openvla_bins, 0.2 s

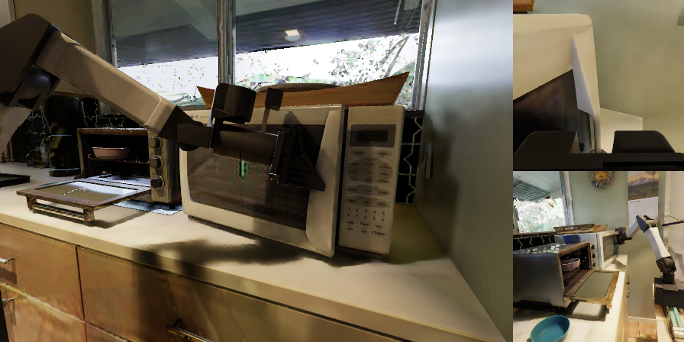R 110 27 446, 98 21 -3, -7 17 -98, 6. Camera 260, 1 -99 -17

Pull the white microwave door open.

101 132 103 128 152 137 70
